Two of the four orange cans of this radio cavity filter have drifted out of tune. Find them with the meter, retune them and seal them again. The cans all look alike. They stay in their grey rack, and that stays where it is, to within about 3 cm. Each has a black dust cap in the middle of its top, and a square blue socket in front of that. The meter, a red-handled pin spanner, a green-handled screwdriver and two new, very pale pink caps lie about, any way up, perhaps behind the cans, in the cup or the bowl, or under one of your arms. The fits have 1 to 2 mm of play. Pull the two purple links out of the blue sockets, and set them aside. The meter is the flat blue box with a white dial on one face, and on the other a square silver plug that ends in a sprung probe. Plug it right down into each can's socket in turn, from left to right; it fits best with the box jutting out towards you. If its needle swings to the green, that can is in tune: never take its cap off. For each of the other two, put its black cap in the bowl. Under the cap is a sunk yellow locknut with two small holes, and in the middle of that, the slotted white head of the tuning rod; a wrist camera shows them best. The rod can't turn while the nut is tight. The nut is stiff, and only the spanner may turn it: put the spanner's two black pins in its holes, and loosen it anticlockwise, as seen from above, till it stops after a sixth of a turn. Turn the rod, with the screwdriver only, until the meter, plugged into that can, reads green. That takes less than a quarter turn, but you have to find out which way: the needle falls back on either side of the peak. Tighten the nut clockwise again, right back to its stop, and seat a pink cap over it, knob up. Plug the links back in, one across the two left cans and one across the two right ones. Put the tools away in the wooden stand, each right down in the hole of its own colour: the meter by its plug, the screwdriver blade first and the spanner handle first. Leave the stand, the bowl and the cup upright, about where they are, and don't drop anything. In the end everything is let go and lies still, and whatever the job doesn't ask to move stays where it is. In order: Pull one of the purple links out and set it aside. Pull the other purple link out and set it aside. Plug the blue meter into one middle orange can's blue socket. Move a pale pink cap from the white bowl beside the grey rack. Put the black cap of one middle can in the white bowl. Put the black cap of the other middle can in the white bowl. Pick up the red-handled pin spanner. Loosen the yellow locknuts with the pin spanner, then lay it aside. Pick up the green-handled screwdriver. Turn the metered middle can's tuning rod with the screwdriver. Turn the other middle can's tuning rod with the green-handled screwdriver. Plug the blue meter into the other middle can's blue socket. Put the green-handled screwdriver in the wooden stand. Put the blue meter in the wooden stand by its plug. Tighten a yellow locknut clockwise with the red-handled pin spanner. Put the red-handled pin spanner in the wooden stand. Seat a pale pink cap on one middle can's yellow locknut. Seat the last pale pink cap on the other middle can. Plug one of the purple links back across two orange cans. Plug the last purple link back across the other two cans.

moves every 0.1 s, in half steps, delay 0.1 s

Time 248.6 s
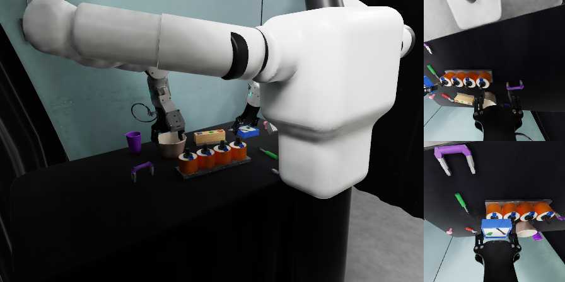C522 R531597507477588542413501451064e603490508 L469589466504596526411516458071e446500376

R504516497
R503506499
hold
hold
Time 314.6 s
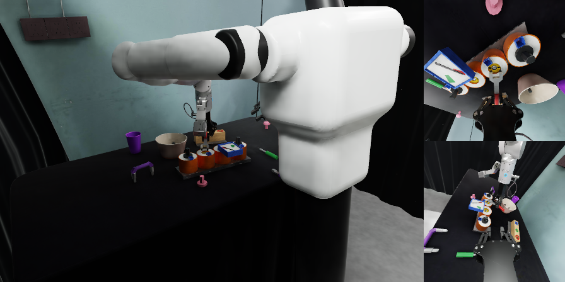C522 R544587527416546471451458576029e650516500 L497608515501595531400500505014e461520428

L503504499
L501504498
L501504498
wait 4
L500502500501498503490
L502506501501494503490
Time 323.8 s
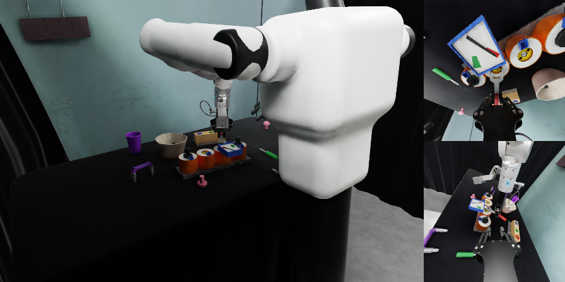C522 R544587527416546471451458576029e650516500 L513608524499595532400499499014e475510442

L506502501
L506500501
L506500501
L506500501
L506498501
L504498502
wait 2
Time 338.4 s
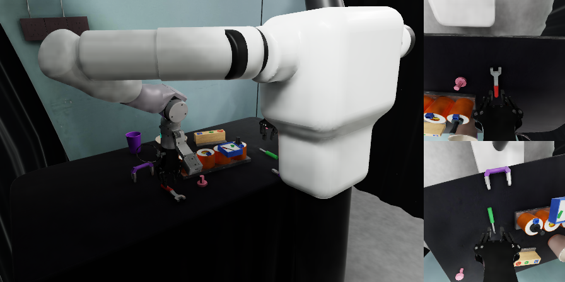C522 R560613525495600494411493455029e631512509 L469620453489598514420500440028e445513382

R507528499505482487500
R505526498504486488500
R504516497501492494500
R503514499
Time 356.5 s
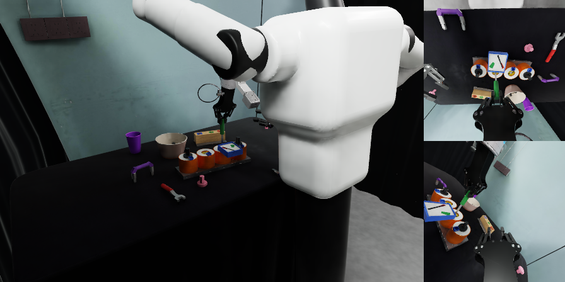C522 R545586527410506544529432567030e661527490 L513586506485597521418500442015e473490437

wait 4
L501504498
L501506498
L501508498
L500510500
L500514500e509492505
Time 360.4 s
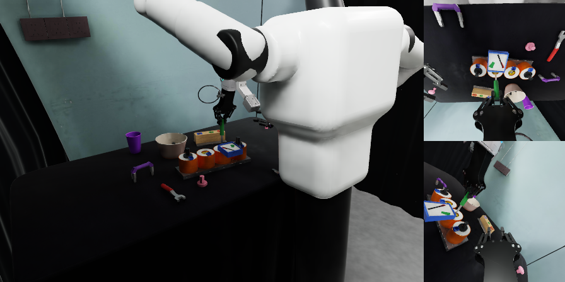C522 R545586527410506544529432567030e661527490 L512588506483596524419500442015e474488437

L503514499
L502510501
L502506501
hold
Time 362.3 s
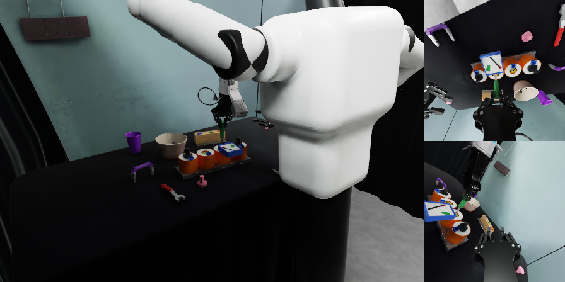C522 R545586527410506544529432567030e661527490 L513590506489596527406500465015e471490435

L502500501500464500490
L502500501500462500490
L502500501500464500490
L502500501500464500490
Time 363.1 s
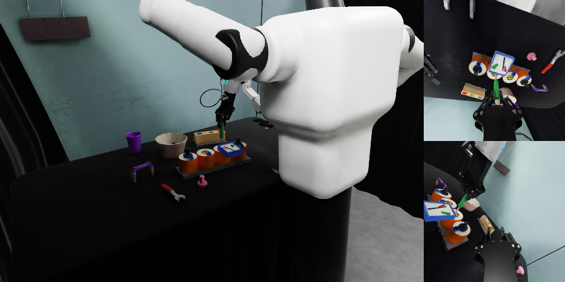C522 R545586527410506544529432567030e661527490 L512590505477596518438500421015e476493440

L502500501500472500490e525488513
L502500501502484501490
L502500501500492500490
hold
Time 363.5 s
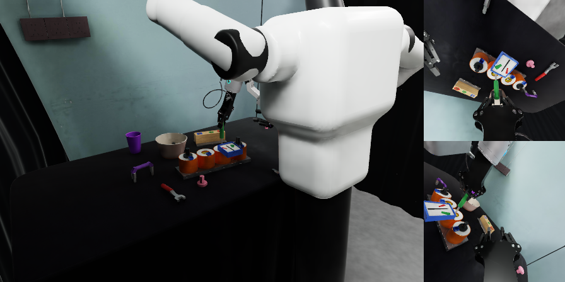C522 R545586527410506544529432567030e661527490 L512590505474596513454500411015e480492442

hold
hold
hold
R483496494497492501500 L501500503500514500490
R466492487494482499500 L501500503500530500490
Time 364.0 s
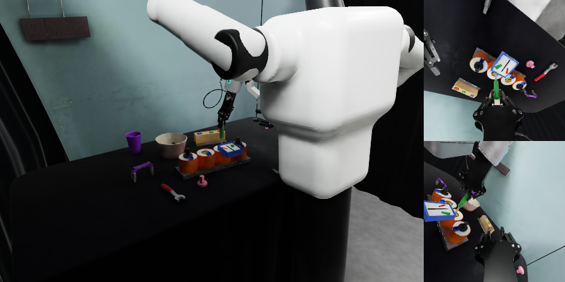C522 R544587526409507542527433569030e661527490 L513590506475596514451500413015e480491442

R447482484489474499500 L499488497500522500490
R437476483487470498500 L497478496500508500490
R433474482489468499500 L498454499
R435476483488468501500 L496434498e504448479
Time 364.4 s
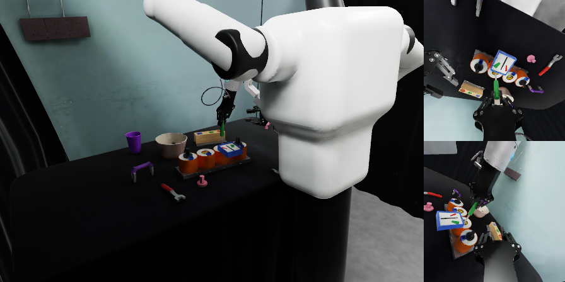C522 R533584522403512520509439579030e658528493 L512586505476596516442499419015e478488440

R458484490493480501500 L497450501502500501490e508454484
R458482490495480502500 L477466502519496503490
R443484480489470499500 L461474493530492502490
R431476481488466501500 L444472487533488501490
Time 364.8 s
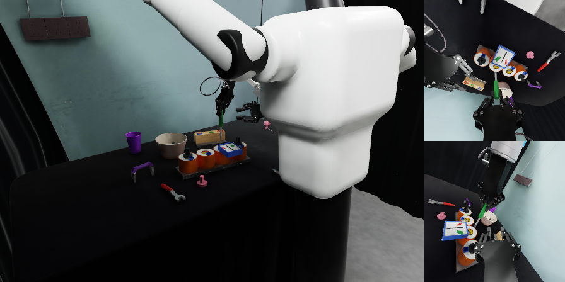C522 R524582519401513504496445583030e653529496 L510578506476594524444507418015e477482436

R431474481488466501500 L439472487534486499490
R431478481488468501500 L436472485530482498490
R436478481488470501500 L438474484527482496490
R457486487493480501500 L459482488518488496490
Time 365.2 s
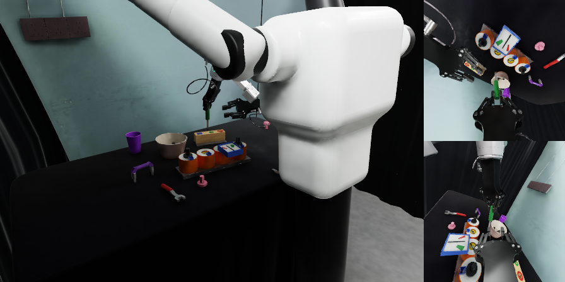C522 R511578514403513478475453585030e641532502 L498572505473586543453528416015e467479424

R462488490495486502500e460520509 L476490490508492497490
R462492487493486501500e458522508 L482492495505494498490
R462492487495488502500 L484494496505496498490
R470496489497490501500 L487494495505496498490
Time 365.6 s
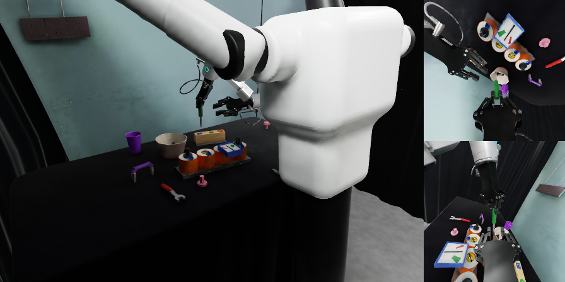C522 R503576511407511465464457583030e632535505 L492569504472583548459535416015e462480418

R477494493497492501500 L491496495
R480496495 L496498498
R483498494
R484500492
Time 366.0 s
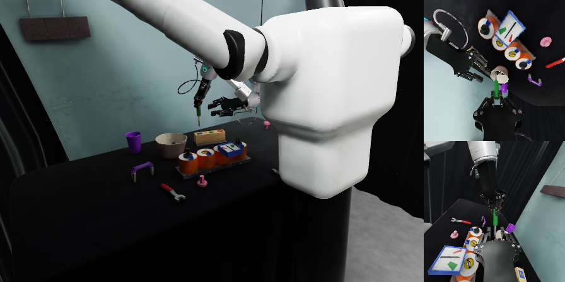C522 R500576510408510462461458582030e627537506 L491569503472582549460536416015e461480417

R483500494
R483500494
R485500495
R491500495
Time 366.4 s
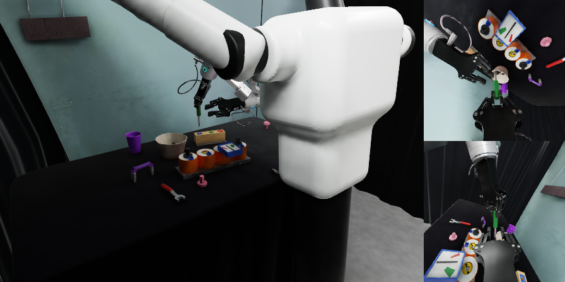C522 R497576509408510462461458582030e625537506 L491569503472582549460536416015e461480417

R496500498
hold
hold
R483500494498500499500
R472502488497500496500
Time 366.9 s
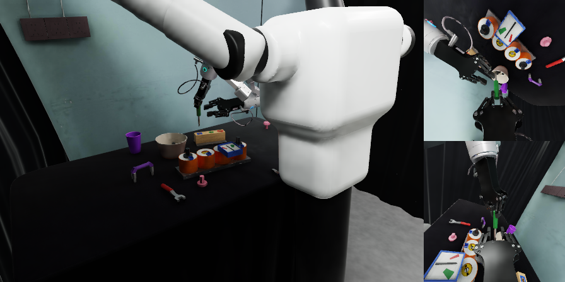C522 R496576509408510462461459582030e624537506 L491569503471582549460536416015e461480417

R477500488
R481500493
R481502493498502499500
R480502490
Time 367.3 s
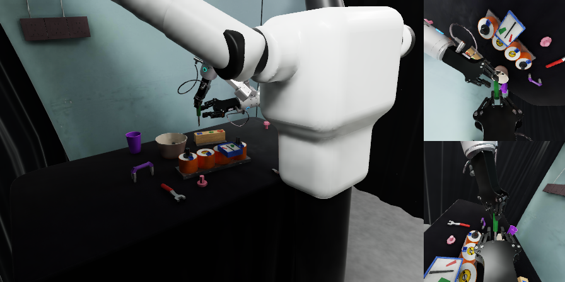C522 R492576507408511462461460583030e622538506 L491569503471582549460536416015e461480417

R485500490499500497500
R484502492
R488500494
R488502494
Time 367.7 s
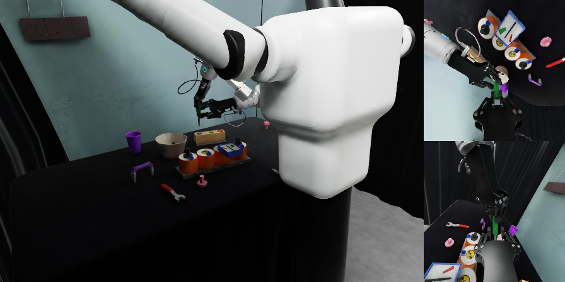C522 R489577506408512463461461583030e620538507 L491569503471582549460536416015e461480417

R488502496
R491500495
R497500496
R499500497500500500469
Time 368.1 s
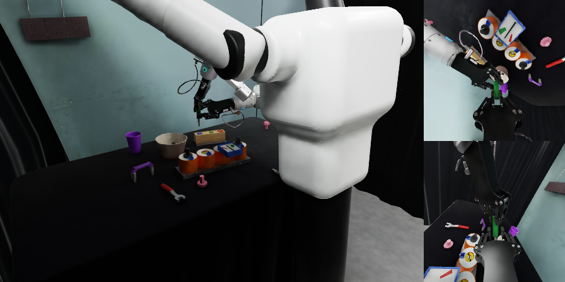C522 R487577505408512463461461583030e618539507 L491569503471582549460536416015e461480417

R499500497500500500469
R498500499500500500482
R498500499500500500486
R498500499500500500486
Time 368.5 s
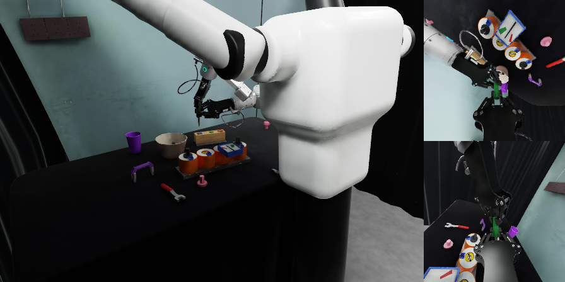C522 R487577505408512463461461583015e618539507 L491569503471582549460536416015e461480417

R500500500500500500486
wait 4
L500500500500500500517
L500500500500500500517
L500500500500500500514
hold
hold
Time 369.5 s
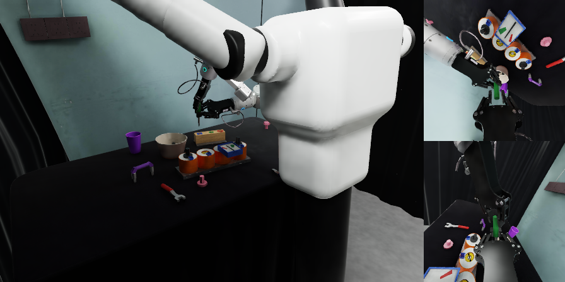C522 R487577505408512463461461583015e618539507 L491569503471582549460536416030e461480416

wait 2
L505486491
L509470482
L514460480500504500500
L517456480499510502500
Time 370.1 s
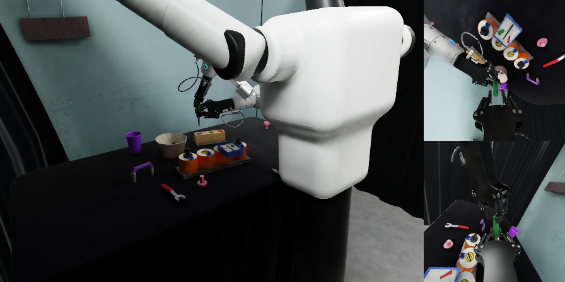C522 R487577505408512463461461583015e619539507 L492566501472583548460536416030e461478414

R523496512498502499490 L514472487495522504500
R546492524496504500490 L510486494492532507500
R563490534496506500490 L504496497492530507500
R566490534496506500490 L501498498495524506500
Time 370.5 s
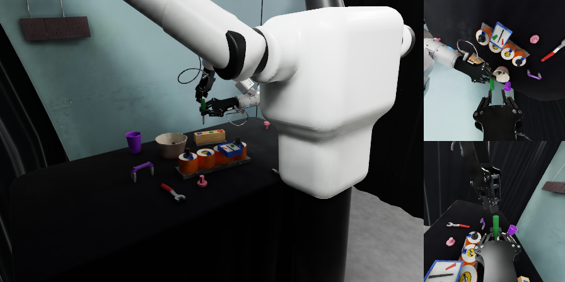C522 R494575509407512465463463585015e624537506 L495561498478584549442529424030e461474409

R566490534496506498490 L500500500495522506500
R541496521 L499500502496514503500
R542496519497504501490 L499498502497514501500
R556492522495506502490 L501498503495520504500
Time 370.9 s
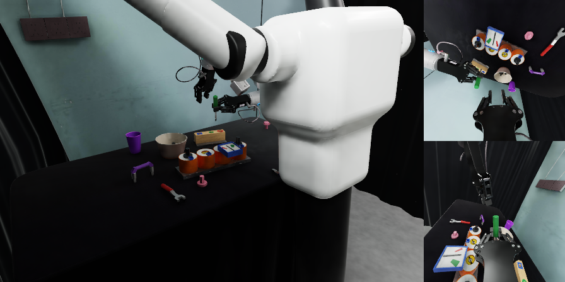C522 R503574514406512467465464587015e633534505 L496561497482585549433525430030e460474407

R569496533494510499490 L501498503497522505500
R569506519487518498490 L504498502496530507500
R570516509483526498490 L503500499494534508500
R526530480486522497490 L500500500495530506500e490508488
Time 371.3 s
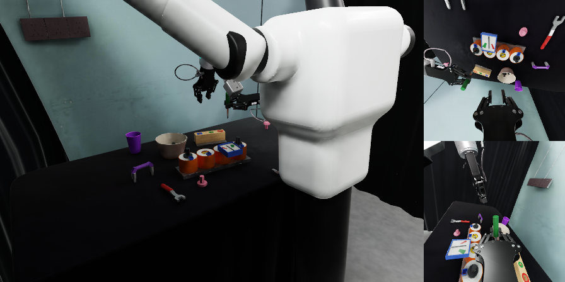C522 R518573519403509479477471593015e643532502 L497562497489587548417519448030e460473405

R481536459487516498490 L499498502497528505500e489510490
R462530447489510499490e492534494 L504500502496524503500
R457530449491506500490e484536496 L504500502496522503500
R450524452493506501490 L501500503498524504500
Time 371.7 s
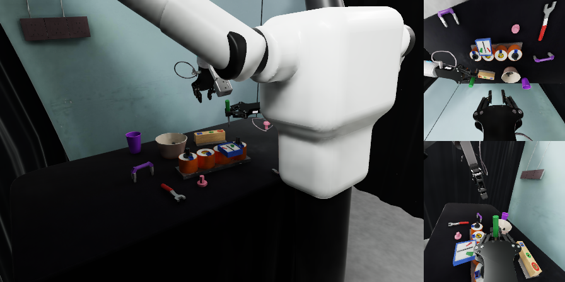C522 R512580512401509488487477596015e645535499 L498561497495588548408514464030e458474403

R447526450494504499490 L500500500498522504500
R468516466 L500500500498512504500
R475512474497502501490 L502500501498520504500
R473514477 L504500502497534505500
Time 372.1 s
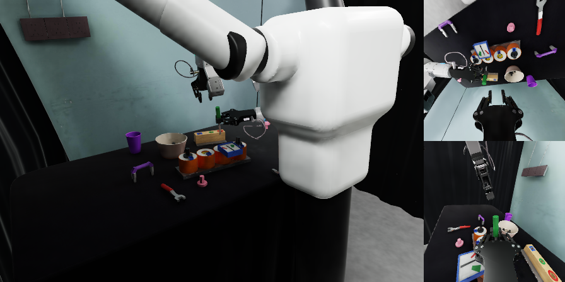C522 R504583506401509492490479597015e640540500 L499562496500588547403511479030e458475402

R480510477 L500500500499536506500
R494504490 L503502499499534506500
L504504497497536505500
L504502500499536506500e485526499
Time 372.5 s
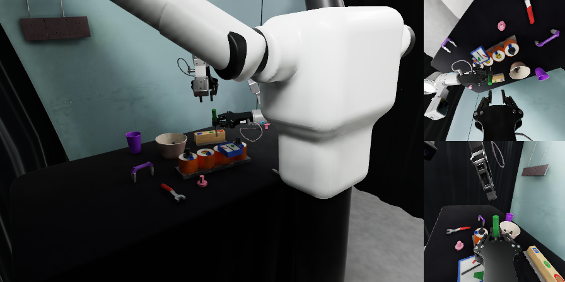C522 R502584503401509491489480597015e638542500 L500562496508589545400505507030e456477401

L504500500500536504500e483530498
L508500497499536502500
L505502498500536504500
L505502498502536505500
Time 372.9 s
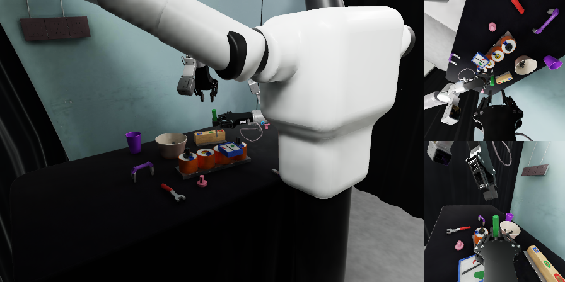C522 R502585503401509491489480597015e638542500 L500562496515590542405501531030e454481401

L507502499503536504500
L504502500503536504500
L506508501501534503500
L509514505502530501500
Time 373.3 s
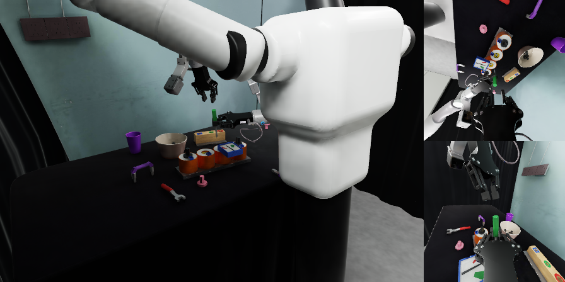C522 R502585503401509491489480597015e638542500 L502562495523589538419496559030e453484401

L506512505502516501500
L503514504
L504514505
L504516505e505496512
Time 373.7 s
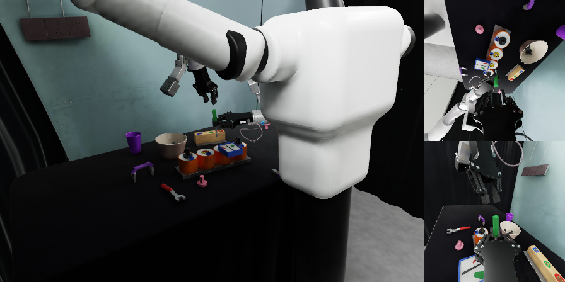C522 R502585503401509491489480597015e638542500 L503564496526589538424495565030e453484403

L504516506e505496512
L501514507
L501510507
L501508503
